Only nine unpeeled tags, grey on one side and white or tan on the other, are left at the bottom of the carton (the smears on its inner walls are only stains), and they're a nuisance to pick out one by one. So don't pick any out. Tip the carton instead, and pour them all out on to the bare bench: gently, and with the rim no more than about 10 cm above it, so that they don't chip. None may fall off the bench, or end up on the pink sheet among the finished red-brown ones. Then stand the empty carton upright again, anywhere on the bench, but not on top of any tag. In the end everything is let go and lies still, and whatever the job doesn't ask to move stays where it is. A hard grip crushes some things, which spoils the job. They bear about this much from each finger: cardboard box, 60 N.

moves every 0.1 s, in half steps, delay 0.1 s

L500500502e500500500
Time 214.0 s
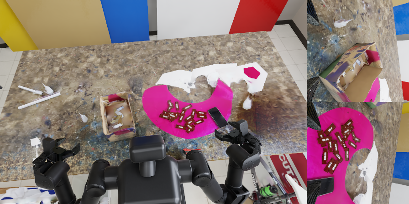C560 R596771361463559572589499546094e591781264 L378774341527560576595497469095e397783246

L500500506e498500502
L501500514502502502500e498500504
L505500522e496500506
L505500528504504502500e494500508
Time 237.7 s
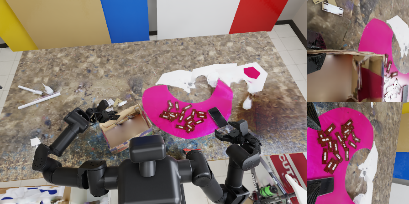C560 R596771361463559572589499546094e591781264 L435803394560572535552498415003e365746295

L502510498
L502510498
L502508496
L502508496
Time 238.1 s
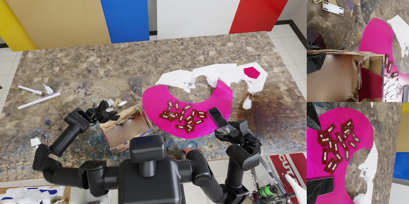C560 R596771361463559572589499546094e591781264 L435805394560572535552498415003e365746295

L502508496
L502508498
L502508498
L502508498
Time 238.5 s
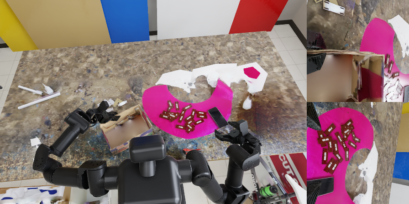C560 R596771361463559572589499546094e591781264 L435806394560572535552498415003e365746295

L502508496
L502508496
L502506498
L502506498
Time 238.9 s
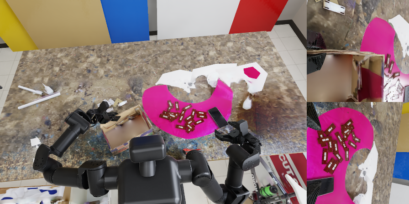C560 R596771361463559572589499546094e591781264 L435807393560572535552498415003e365747295

L502506498
L502508496
L502506496
L502504496
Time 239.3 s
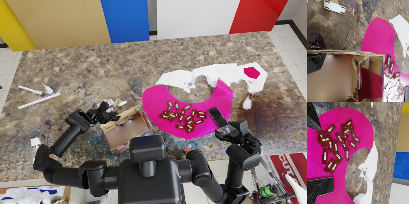C560 R596771361463559572589499546094e591781264 L435808393560572535552498415003e365747295

hold
hold
hold
hold
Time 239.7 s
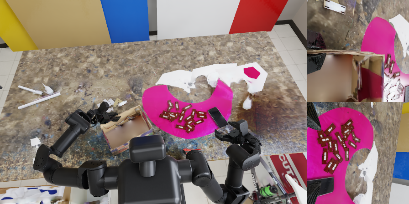C560 R596771361463559572589499546094e591781264 L436808393560572535552498415003e365747295

L500500498498500498540
L500500500498500498540
L500500502500498500533
L502500500500500500515
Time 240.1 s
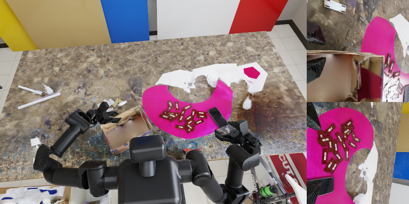C560 R596771361463559572589499546094e591781264 L435808393560572535552497415032e365747295

L502498498500500500505
hold
hold
hold
